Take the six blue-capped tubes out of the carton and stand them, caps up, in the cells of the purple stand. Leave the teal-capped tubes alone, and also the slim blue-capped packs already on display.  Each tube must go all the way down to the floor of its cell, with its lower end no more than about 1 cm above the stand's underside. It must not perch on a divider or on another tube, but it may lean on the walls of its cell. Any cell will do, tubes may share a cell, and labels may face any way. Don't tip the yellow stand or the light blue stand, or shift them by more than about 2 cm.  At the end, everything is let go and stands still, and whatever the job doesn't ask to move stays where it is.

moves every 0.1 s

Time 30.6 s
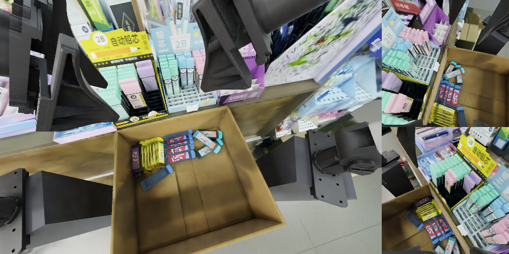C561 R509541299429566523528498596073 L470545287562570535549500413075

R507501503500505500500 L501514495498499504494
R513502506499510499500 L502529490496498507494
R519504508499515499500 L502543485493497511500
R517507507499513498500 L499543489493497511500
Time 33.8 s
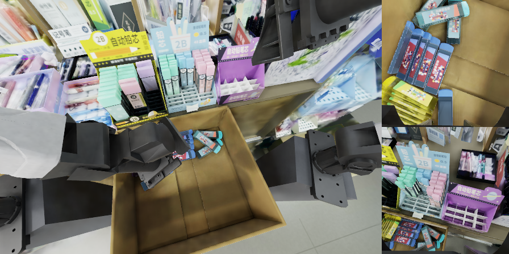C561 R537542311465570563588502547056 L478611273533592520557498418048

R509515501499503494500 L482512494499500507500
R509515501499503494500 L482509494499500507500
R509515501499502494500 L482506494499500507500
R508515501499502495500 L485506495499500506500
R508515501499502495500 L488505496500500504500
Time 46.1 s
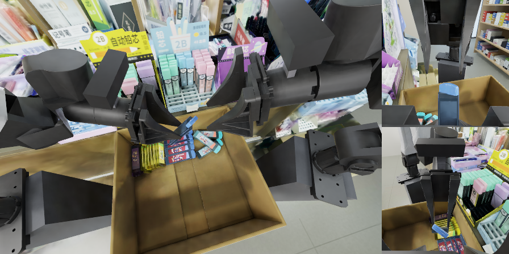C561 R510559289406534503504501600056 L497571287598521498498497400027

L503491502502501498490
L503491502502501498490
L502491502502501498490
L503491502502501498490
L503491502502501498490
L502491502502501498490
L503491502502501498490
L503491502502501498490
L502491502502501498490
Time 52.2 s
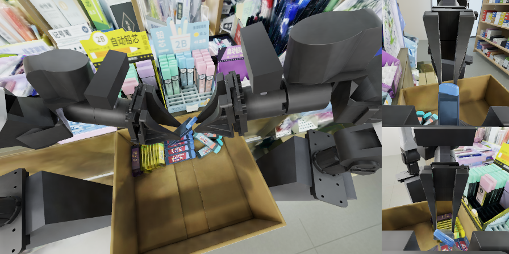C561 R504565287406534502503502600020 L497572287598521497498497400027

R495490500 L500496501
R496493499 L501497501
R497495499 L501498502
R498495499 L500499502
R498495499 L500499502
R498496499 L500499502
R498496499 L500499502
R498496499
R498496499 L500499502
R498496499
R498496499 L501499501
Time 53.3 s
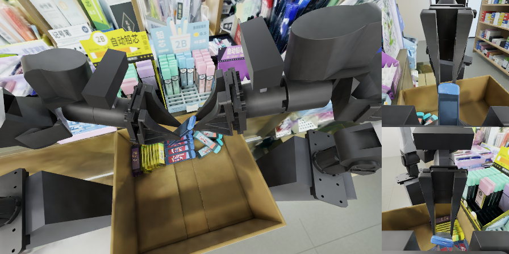C561 R503564287406533502503502600020 L497571287598521497497497400027

R498496498 L500499502
R499497498
R499498498
R499498498
R500498498
R500498498
R499498498
R499498498
R500498498
R500498498
R500498498
R499498498
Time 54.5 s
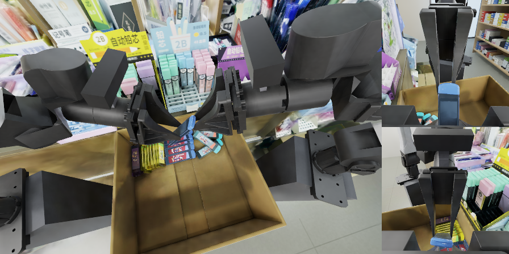C561 R503563287406533503503502600020 L497571287598521496497497400027

R500498498500499501530
R501499499500500500530
R501501499500500500517
R502501499 L502499498
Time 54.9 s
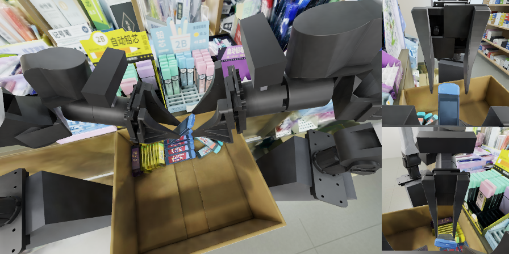C561 R503563287405532502503502600051 L496571288598521498498497400027

R499502499 L502499498
R497501500 L501499497
R495502500 L501499497
R494503501 L501499498
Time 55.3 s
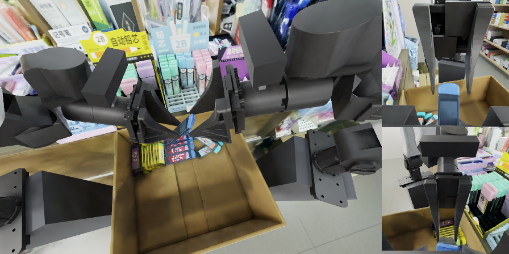C561 R501562286405532501501502600051 L496571288598521498498497400027

R494505501 L501499498
R495505502 L502499497
R497505502 L502499497
R499505503 L501499498
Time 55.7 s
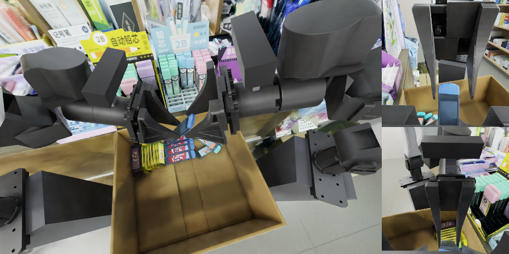C561 R499562285405532500500502600051 L496571288598521498498497400027

R501505503500503499500 L501499498
R501504503500503499500 L501499497
R501505503500503499500 L501499497
R501505503500503499500 L501499498
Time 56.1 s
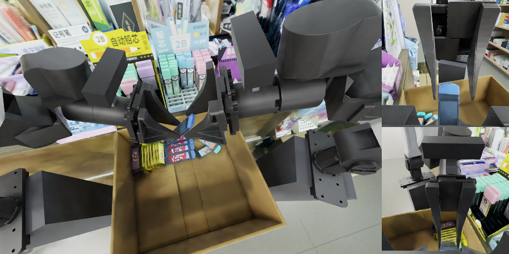C561 R499562285405531500501501600051 L496571288598521498498497400027

R502505503500503499500 L501499497
R502506503500503498500 L502499497
R502506504499503498500 L501500497
R502506504499503498500 L501499498
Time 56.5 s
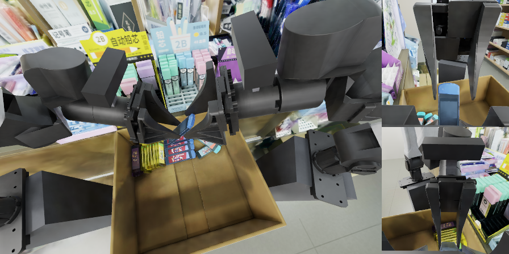C561 R499561285405531500501501600051 L496571288598521498498497400027

R502506504499502498500 L501499498
R502506504 L502499497
R502506504500502498500 L502499497
R502507504500503498500 L501499497
R502507504500503498500 L501499498
R503508506 L501499498
R504510508 L501499497
R504512510500501498500 L501499497
R504512508 L502499497
R505514507500501497500 L501499498
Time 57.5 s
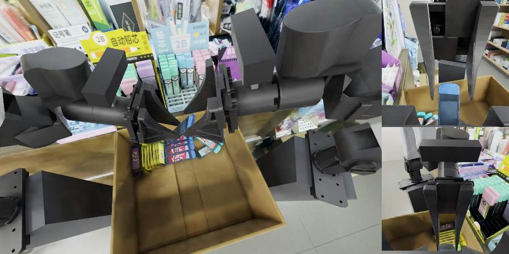C561 R498561286405530500501501600051 L496571288598521498498497400027

R504511503500501497500 L501499498
R503508502500501497500 L501499497
R504508503500502497500 L502499497
R504508503500502497500 L501499498
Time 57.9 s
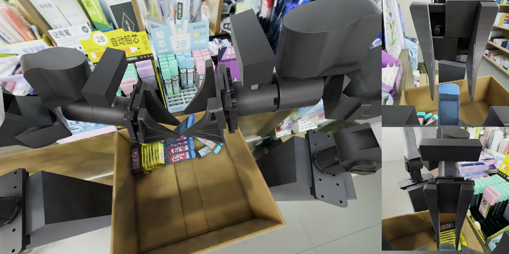C561 R498561286405530500501502600051 L496571288598521498498497400027

R503507504500502497500 L501499498
R503507505500502498500 L501500497
R503506505 L502499497
R503506504 L501500497
R503506504 L501499498
R503506504 L501499498
R503506504 L502499497
R503506504 L501499497
R503506504 L501499498
R503506503 L501499498
R503506503 L502499497
R503506502 L502499497
R502506502 L501499498
R502506502 L501499498
R502506502 L501499497
R502506502 L502499497
R503506502 L501499498
R503506502 L501499498
R502505502 L501499497
R502506502 L501499497
R503506500500500497500 L501499497
R503506499499500497500 L501499497
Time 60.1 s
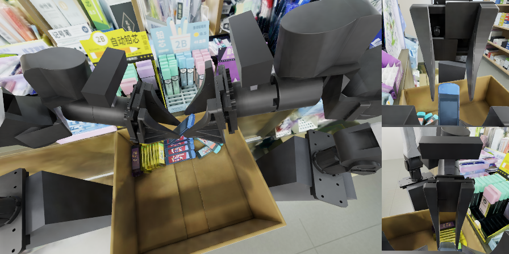C561 R499562286405532500501502600051 L496571288598521498498497400027

R503505499499500497468 L501499497
R501503500500500499468 L501499498
R501502499500500499482
R501502498499499499491
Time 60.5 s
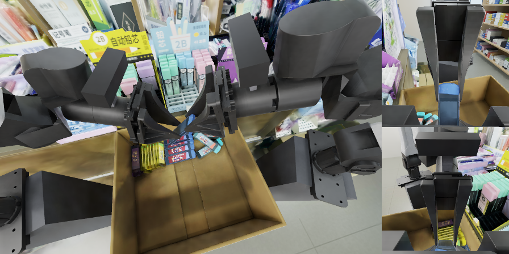C561 R499563286406533501502502600028 L496571287598521497498497400027

R501502498499499499491
R501502498499499499491
R501502498 L501499500500500500517
R501502498 L501499500500500500517
R501502497 L500499500500500500513
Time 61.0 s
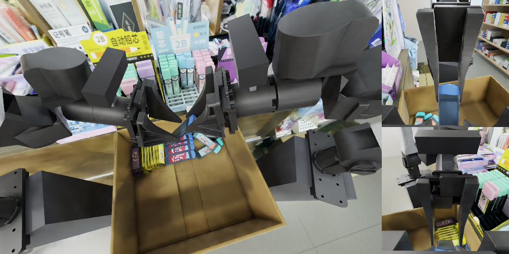C561 R499563286406534501502502600028 L496571287598521497498497400045

R500500498
hold
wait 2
R510489500499503499490 L489505500500499504500
R520478502499507499490 L479509501499498509500
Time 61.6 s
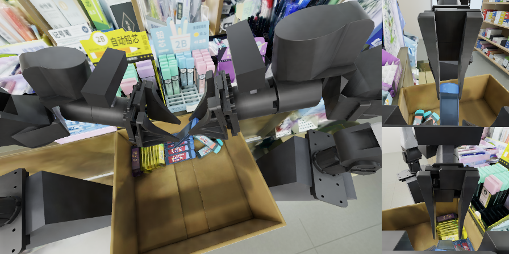C561 R503566285408540500502504600028 L495572287597524497498496400044

R516468504500508503490 L480508501500498508500
R513455514501513506490 L485517503501496511489
R516457521499518502490 L489529501500495517489
R512466518499515502490 L493526502500495515500
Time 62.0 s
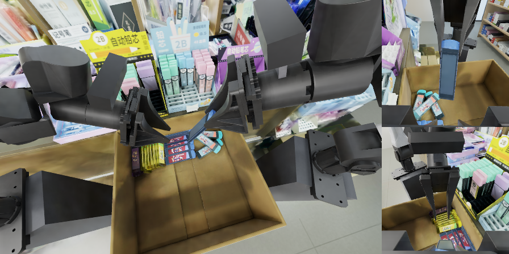C561 R510558287410543509512505599028 L489577287592539500503493400032

R511463524499518503490 L502522504502495514492
R516464530497521500490 L506527505501495516488
R514469527498518502490 L505528503500495514500
R513463528499519503490 L502537503500494517491
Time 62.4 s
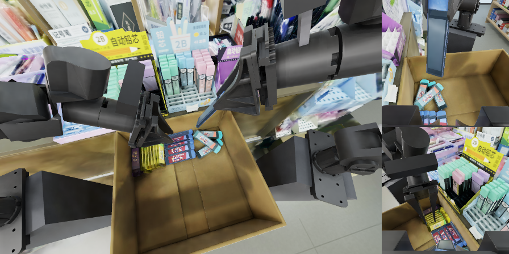C561 R514552294415548522529507596028 L490582287586551504508495400018

R518464529498521500490 L501543502499494521489
R514469525499518501490 L502536502499495517500
R514466529499519502490 L502539503500494517494
R519469530497521499490 L502544503499493520492
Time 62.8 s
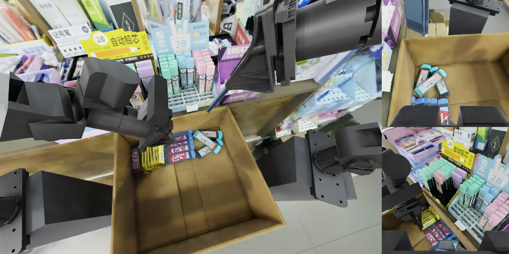C561 R521546301423554534545508589027 L492591288575566508514496401001

R514474526498517500490 L502539502499495517500
R511474526499517501490 L501544501498494517500
R515479526498518499490 L501547501498493518500
R515480526499517499490 L502547500498494517500
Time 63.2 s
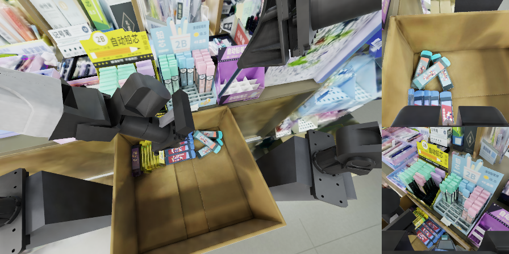C561 R525541308432559544560509580027 L494602288562578509518498402000

R516478531499520499490 L500550498497494517500
R519478535498522497490 L500551499497493517500
R521479540497525496490 L501546499498493514500
R521480541497525496490 L499541498498494512500
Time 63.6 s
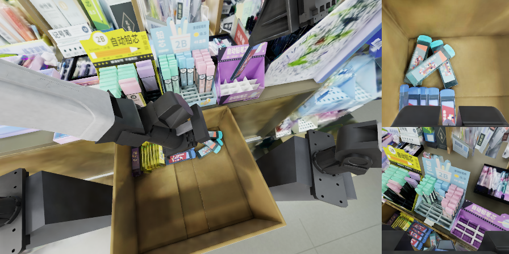C561 R531537317446565553574508567027 L495612289551585511521500402000

R521483541497525496490 L496531497498495509500
R521485542498525496490 L496525497498496507500
R521487542498525495490 L495520496498497506500
R520487540498524495490 L495519494497498505500
